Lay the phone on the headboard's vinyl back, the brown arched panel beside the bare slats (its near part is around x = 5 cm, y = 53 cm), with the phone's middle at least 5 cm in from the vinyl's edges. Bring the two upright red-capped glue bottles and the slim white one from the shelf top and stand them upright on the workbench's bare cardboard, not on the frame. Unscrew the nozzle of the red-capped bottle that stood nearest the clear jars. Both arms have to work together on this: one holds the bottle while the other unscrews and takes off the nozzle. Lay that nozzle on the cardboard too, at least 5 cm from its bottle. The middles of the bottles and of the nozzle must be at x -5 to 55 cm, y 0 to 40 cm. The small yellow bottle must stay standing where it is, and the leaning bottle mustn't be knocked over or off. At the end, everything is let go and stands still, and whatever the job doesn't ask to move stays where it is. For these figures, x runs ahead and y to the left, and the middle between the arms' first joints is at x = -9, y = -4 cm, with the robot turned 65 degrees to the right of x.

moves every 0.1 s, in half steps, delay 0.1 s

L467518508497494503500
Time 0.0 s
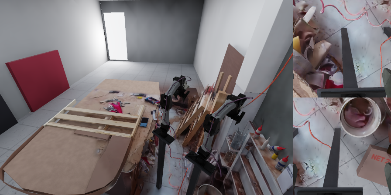C530 R671680465535588533569500427087 L590680552535589530567498426087

L434536517494488505500
L397552526493482507500
L380554528496482504500
L367560529494484503500
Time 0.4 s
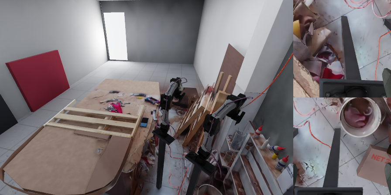C530 R671680465535588533569500427087 L577688556527592527575497434087

L365564530493486504500
L367568532494488505500
L368570533494490505500
L368578530491490508500
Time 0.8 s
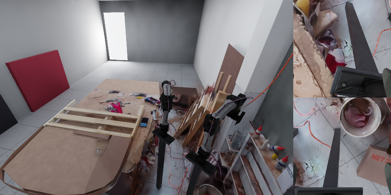C530 R671680465535588533569500427087 L552700561519595525585497448087

L368586530488488508500
L370596520487488512500
L369600513487486515500
L373608499483484520500
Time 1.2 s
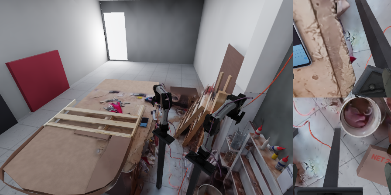C530 R671680465535588533569500427087 L530715566511597521591498459087

L376616491480480523500
L389618476479480524500
L401616468479480524500
L421600463480484523500
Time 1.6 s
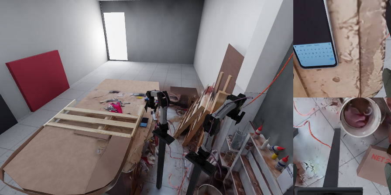C530 R671680465535588533569500427087 L511735566498599514595506471087

L437586463482486522500
L452568465484490518500
L459556470487490515500
L471534477491494511500
